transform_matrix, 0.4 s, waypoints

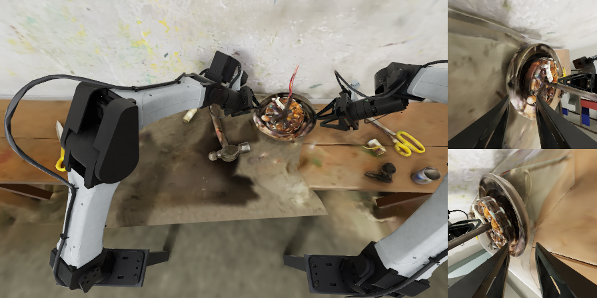R 429 -308 73, 23 63 -74, -20 -71 -67, 41. L 473 -82 76, 27 -72 -64, -19 -69 70, 41. Camera 55 0 546, 48 2 -88, 3 -100 -1
right matrix: 0.951 -0.202 0.233 0.429 -0.306 -0.711 0.633 -0.308 0.038 -0.674 -0.738 0.073; gripper: 0.041
left matrix: 0.945 -0.188 0.266 0.473 0.064 -0.691 -0.720 -0.082 0.319 0.697 -0.642 0.076; gripper: 0.041

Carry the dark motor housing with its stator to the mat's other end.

right matrix: 0.954 -0.195 0.228 0.434 -0.297 -0.719 0.629 -0.292 0.042 -0.667 -0.743 0.053; gripper: 0.040
left matrix: 0.954 -0.155 0.255 0.477 0.072 -0.709 -0.702 -0.094 0.290 0.688 -0.665 0.037; gripper: 0.040
